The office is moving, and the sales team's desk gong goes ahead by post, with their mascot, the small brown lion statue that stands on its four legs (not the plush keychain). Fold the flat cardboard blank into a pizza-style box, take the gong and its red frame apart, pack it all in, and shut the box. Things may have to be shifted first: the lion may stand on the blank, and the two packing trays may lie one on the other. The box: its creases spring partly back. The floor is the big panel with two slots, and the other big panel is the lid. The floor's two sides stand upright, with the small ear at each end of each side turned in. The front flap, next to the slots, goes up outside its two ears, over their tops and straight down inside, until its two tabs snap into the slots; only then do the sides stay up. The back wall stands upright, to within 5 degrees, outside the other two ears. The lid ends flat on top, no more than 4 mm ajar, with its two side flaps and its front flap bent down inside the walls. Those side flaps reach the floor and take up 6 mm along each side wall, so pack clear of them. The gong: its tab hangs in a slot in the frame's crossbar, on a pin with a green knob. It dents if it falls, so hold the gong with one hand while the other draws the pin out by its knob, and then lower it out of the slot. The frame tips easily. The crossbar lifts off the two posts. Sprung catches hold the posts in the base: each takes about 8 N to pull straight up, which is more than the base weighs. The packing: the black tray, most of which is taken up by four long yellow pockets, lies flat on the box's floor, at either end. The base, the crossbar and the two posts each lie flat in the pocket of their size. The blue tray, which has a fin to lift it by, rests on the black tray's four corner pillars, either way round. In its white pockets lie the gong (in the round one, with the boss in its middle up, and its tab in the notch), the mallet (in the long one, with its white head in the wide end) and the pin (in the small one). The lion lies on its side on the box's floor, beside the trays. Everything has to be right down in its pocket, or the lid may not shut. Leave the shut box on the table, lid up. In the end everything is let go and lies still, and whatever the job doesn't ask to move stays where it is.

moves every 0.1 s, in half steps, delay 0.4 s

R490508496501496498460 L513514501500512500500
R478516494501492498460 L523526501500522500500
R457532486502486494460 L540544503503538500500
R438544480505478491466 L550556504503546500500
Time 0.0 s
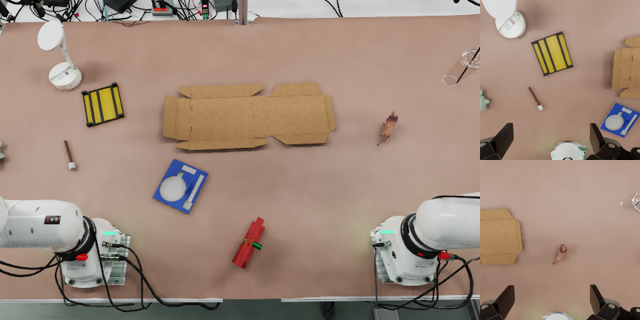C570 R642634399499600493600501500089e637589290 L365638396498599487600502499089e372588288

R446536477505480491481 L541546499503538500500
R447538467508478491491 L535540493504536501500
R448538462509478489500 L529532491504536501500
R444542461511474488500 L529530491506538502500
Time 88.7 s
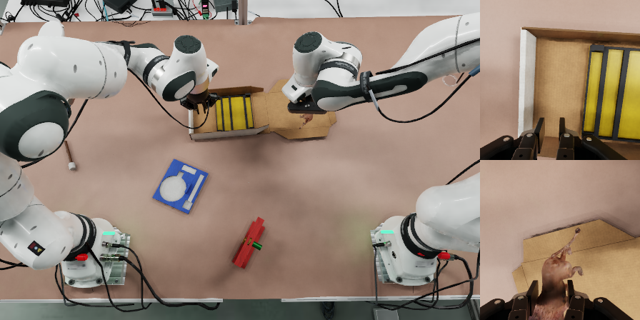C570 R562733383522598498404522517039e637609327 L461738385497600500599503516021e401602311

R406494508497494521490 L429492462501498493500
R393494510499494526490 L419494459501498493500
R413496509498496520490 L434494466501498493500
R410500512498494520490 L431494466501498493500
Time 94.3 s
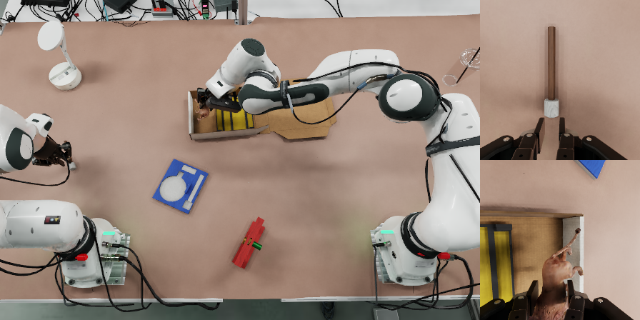C570 R464740392450587495414450493039e601656345 L337746339500600498589501545021e361587277

L502496501
L504498501
L504498501
L504498501
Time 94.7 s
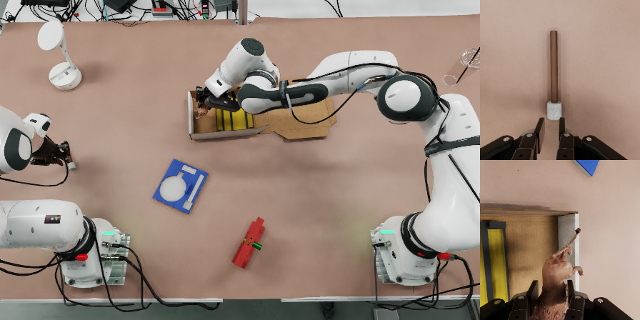C570 R462740392449586495414449493039e601657345 L336746339500600499590500544021e361587277

L503498500
hold
hold
hold
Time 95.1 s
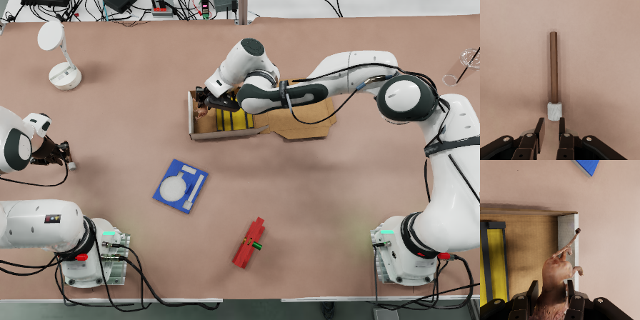C570 R462740392449586495414449493039e601657345 L336746339500600500590501543021e361587277

hold
hold
hold
hold
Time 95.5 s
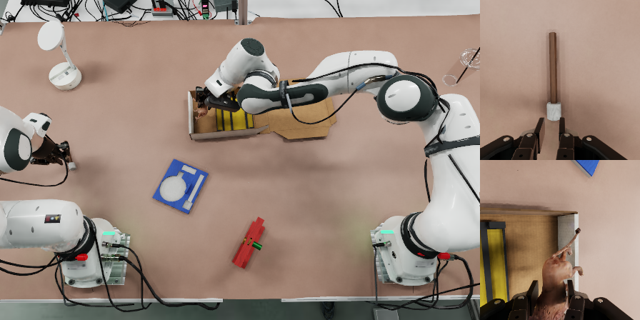C570 R462740392449586495414449493039e601657345 L336745340500600500590500543021e361587276

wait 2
R495506496 L500514500500498500524
R491512498 L497528500500498500524
R491522498 L497542500500498500524
R490532499 L494554500498498499512
R489540501 L491558498
R489544504 L486554498495500503500
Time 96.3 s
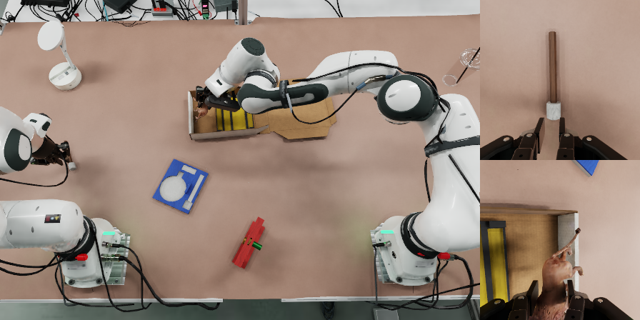C570 R462739393449586496414449493039e601657345 L336745339500600500590500543027e361587277

R488544508 L481548497493502508500
R487544512 L476540500495502509500
R485542514 L475534505495502509500
R484538515506500502490 L476530506496502507500
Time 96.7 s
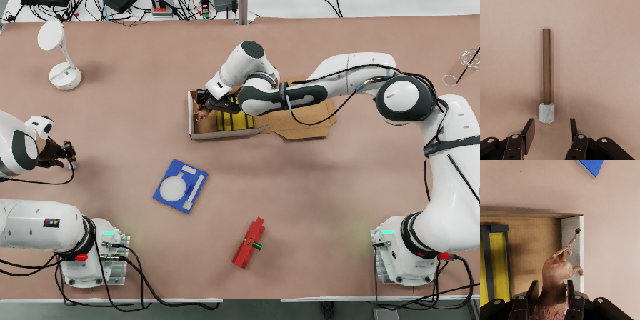C570 R463743391449586494414449494039e601659346 L338749340504600503589496544045e361588282

R483530514507498501490 L478528507496502507500
R481526515507498501490 L475528505496500507500
R481522515507498501490 L475528502496500507500
R480516517507500501490 L476526500496500507500
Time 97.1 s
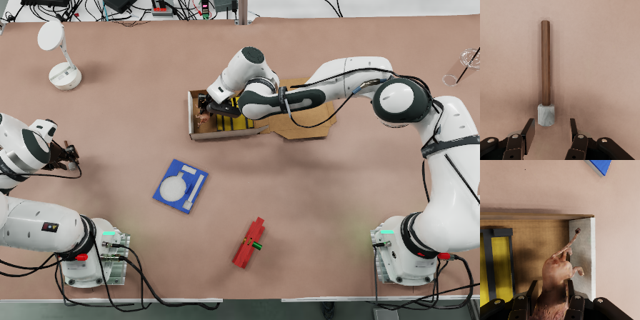C570 R463749391449586493414449495039e601662346 L339753339504600502590496544045e364589291

R478518516 L479526500496500507500
R478520516 L482526500495500506500
R480518514 L482524500495500506500
R481514515 L482522500495500506500
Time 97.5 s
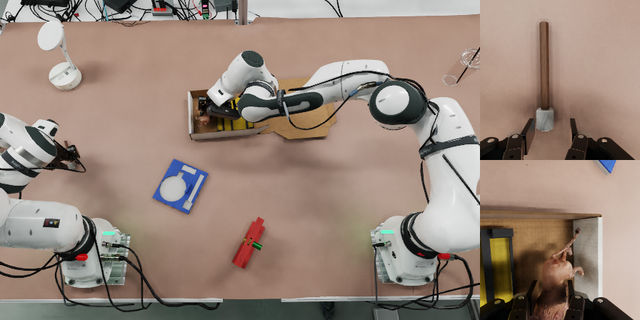C570 R463752390449586493414449495039e600665346 L338755340503600502590496544045e366590296

R484510515 L482520500495500506500
R487506515 L484518500496500505500
R488506516 L484518500498500506500
R488506516 L486516498496500505500
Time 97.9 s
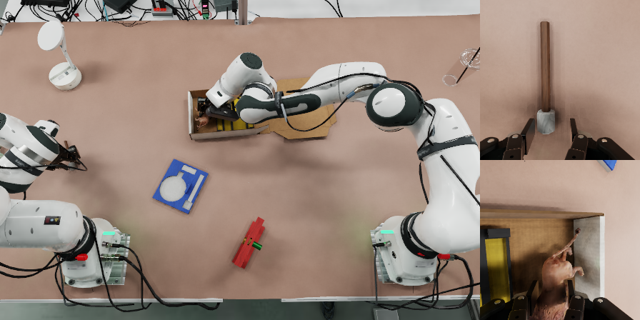C570 R462754390449586494414449495038e598666345 L338756340503600502590497544045e366591298

R489506512 L490516496
R491506508 L493510496
R495504503 L497504497
R500504500
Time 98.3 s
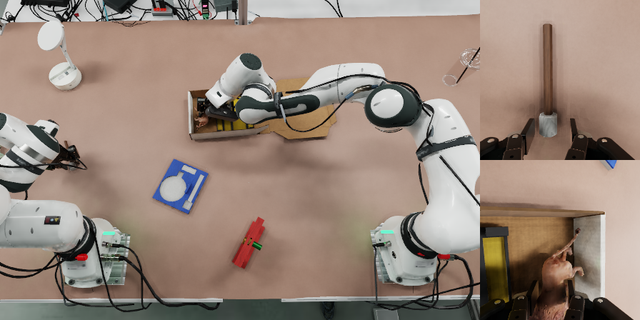C570 R461754391449586494414448494038e597667345 L337757340501600502590498544045e366591300

R501504498 L504496501
R504504498 L504494501
R504504498 L504494501
R504504498 L503494500
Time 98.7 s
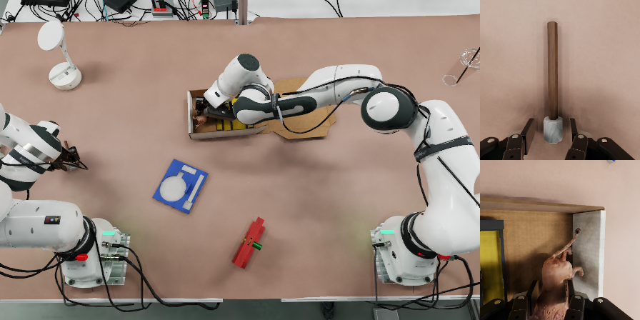C570 R459755393449586497415449493038e596667343 L335759339500600499590500544045e366593304

R504504498 L503494500
R504504498 L504494501
R504504498 L506494500
R504504498 L506494500
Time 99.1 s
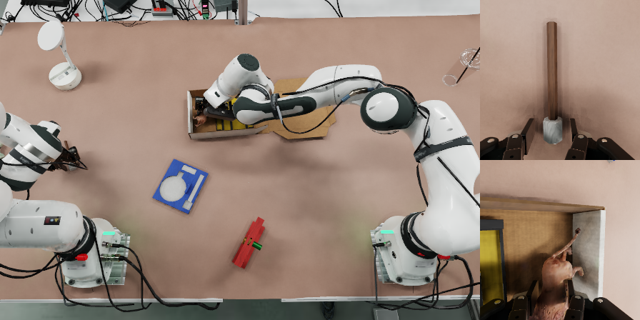C570 R459755393449586497415449493038e595667343 L335759340500600499590500544045e366593304

R504504498 L506494500
R504504498 L504496498
R504504498 L505496497
R503502497498500499514 L504498495500500500460
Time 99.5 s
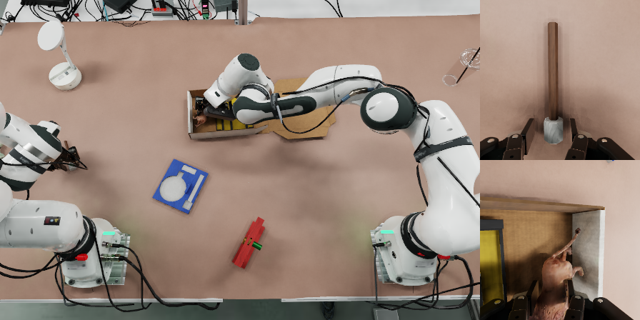C570 R459755393448586496415448493038e595667343 L335759340500600499590500544045e366593304

R503500497498500499513 L504500495500500500460
R503500497498498499513 L501500498500500500460
R503498497498498499510 L500502500500502500470
R505476497 L499502502500502500479
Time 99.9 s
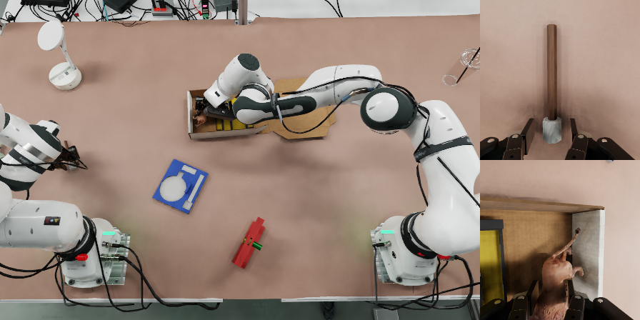C570 R459755393448586496415448493038e595667343 L335758340500600500590500544045e366592303

R513466498 L499502502500502500479
R517460499 L499492502500502500479
R520452496 L499484502
R519446490 L499472502
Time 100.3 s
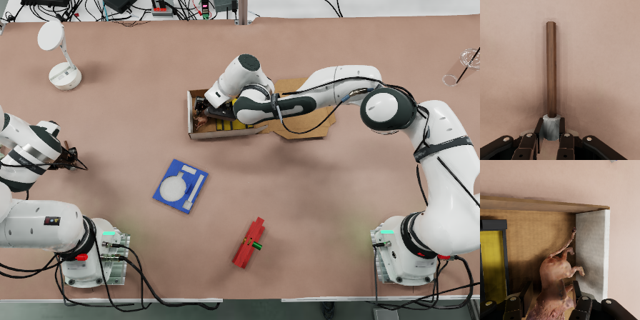C570 R460756393449586496415449493051e596668344 L336758339500600500590500544021e366592303

R519442485 L503462500
R520440483 L513450501
R520440483 L517438502504496495490e455474360
R521440482 L539444516504502495490e471480381
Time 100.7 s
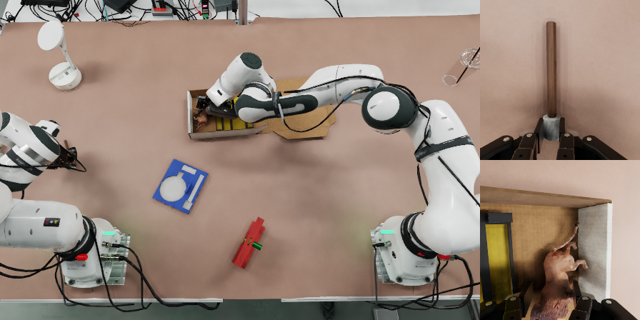C570 R461755395448585496415448494051e597668344 L335757340499600499590501543021e366592301

R521442482 L557450529505506497490e486486410
R519448482 L549466527503506497490
R517452480 L559480527500510500490
R516454482 L564490527499512502490
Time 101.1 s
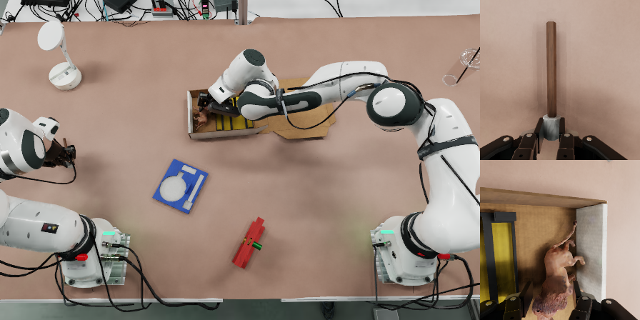C570 R463752395448585496415447494051e599666345 L337753340499600499591502541021e362589291

R514456481 L576494532497516503490
R513458482 L558496524497512503490
R513456482 L562494523496512502490
R513456482 L565492520496512502490
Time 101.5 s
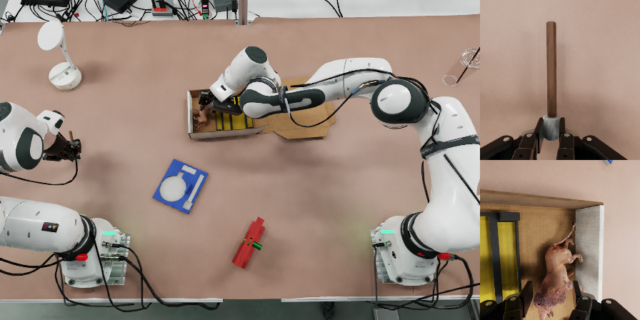C570 R464750395448585496415447493051e601664346 L346747344501600502593499537021e361587281

R516454482 L575490523499514502490
R516456482 L561490521499510502490
R516456482 L566490518499510502490
R516458482 L572492515499510502490
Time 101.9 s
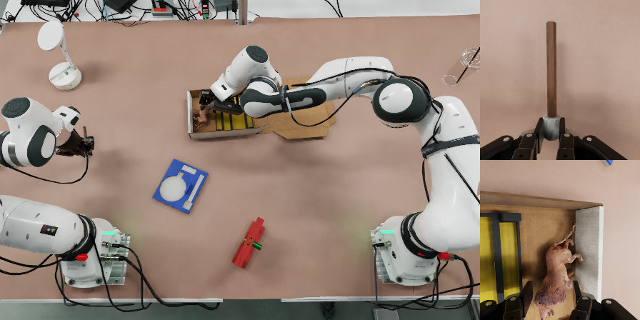C570 R465749395448585495415447493051e602663346 L357747347500600502595499530021e363587281

R513458482 L583490514499512502490
R513458482 L565492511497508500490
R513458482 L568492507497510500490
R513458482 L574492504497510500490
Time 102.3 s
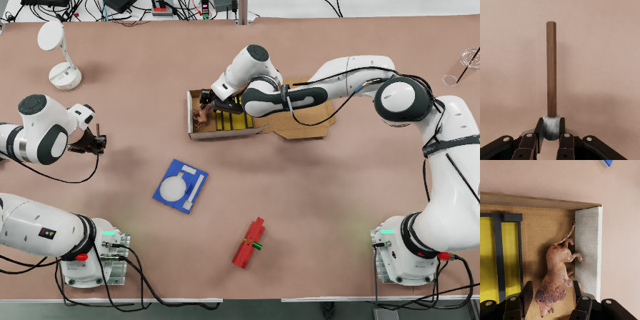C570 R465748395447585495415447493051e602662347 L367746349500600503597499522021e365587282

R513458482 L585490503497512500490
R513460482 L570492502497508500490
R513460482 L574492498497508500490
R513462482 L576492495499510502490
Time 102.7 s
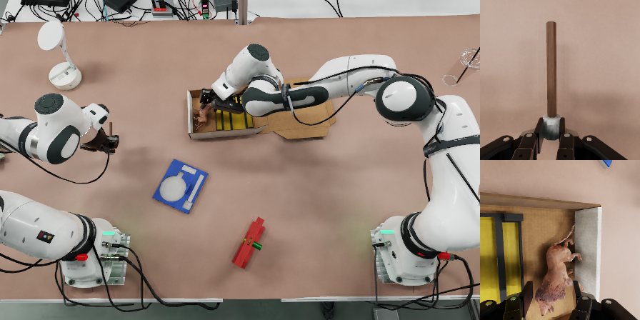C570 R466748395447585495415447493051e603661347 L378745350500600503599499515021e367587282

R513460482 L587490491499512502490
R512464484 L570490492499508502490
R510474485 L573490487496508502490
R508484485 L574490482496510502490
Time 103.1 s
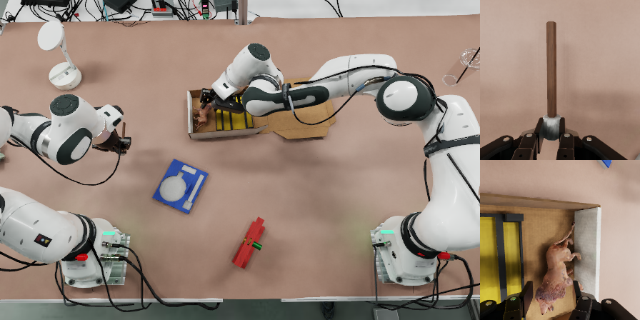C570 R466747395447585495415447493051e603661347 L389745348501600504600499507021e369587282

R505490486 L586490477497512500490
R502494489 L570492484499508502490
R502494494 L571492477499508502490
R500496500 L573492471499510502490
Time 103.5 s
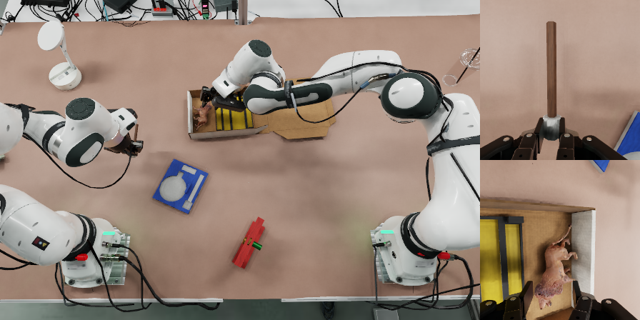C570 R467743395448585495415448493051e605658347 L400744346500600504600500500021e371587281

R500498503 L583492463497512500490
L568492471497508500490
L567492466496508502490
L568494461497510503490
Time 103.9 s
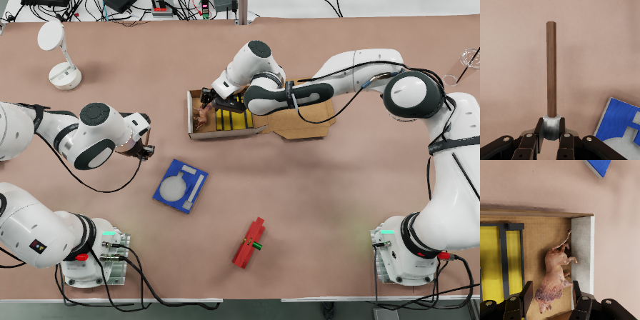C570 R467742393449586495415449493051e605656347 L411743342501600505600500493021e373587280

L578494451499512502490
L564494460499508502490
L564494455497508500490
L563496449497510500490
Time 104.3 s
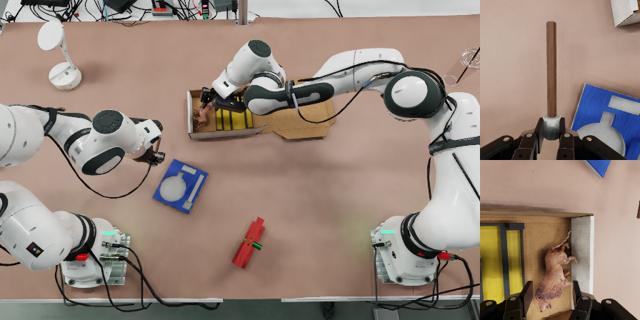C570 R467742393449586495414449493051e605656347 L420743336501600505599499486021e374586279

L571496440497512500490
L558496452499508502490
L559498445499508502490
L558500439499510502490
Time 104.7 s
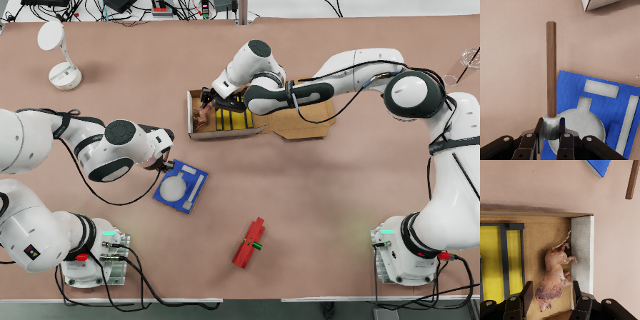C570 R467742393449586495414449493051e605656347 L429743329502600505598499479021e376586278

L562504429497512503490
L552504444497510503490
L547514443496508502490
L540524448496506502490
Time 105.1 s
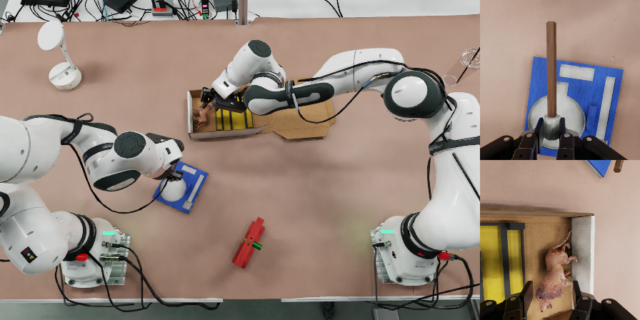C570 R468742393449586495414449493051e605656347 L437742321502600506596499472021e377586277

L539530449496506502490
L538536451496506502490
L535536457496506502490
L532534464496504502490
